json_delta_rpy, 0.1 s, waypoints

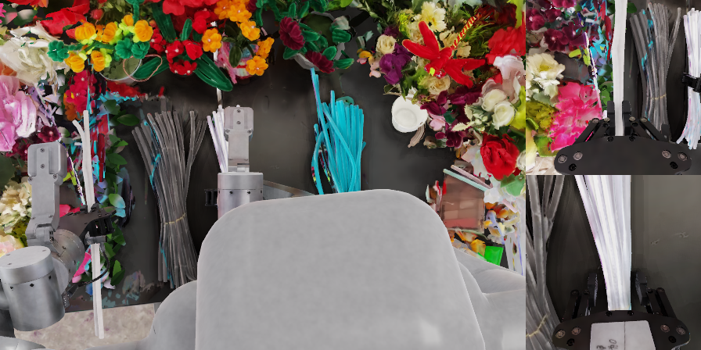R 272 69 27, 24 5 -97, -8 -99 -7, 43. L 238 267 179, 48 -10 -87, 1 -99 12, 7. Camera 34 44 1329, 20 -2 -98, -10 -100 0

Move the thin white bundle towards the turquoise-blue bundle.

{"right": {"position": {"x": 2.0, "y": -0.2, "z": -6.0}, "rotation": {"roll": 0.0, "pitch": -0.4, "yaw": 0.1}, "grip": 0.60}, "left": {"position": {"x": -0.4, "y": -0.2, "z": 0.8}, "grip": 0.00}}
